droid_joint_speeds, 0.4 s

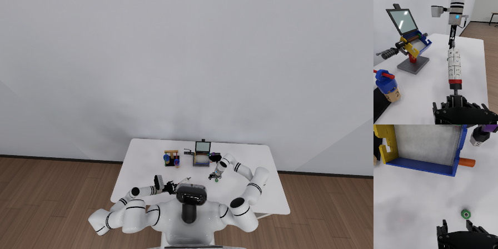R joints 42 78 -135 -88 71 71 40, 304 -211 87, 1 10 -99, 14 -98 -10, 47. L joints 4 -83 129 99 -103 -35 85, 227 89 122, 27 -76 -59, -94 -34 0, 26. Camera -102 11 1281, 63 -1 -78, -1 -100 0

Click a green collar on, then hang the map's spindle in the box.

[0.02, 0.02, -0.07, 0.16, -0.04, 0.01, -0.16, 0.18, 0.00, 0.00, 0.00, 0.00, 0.00, 0.00, 0.00, 1.00]
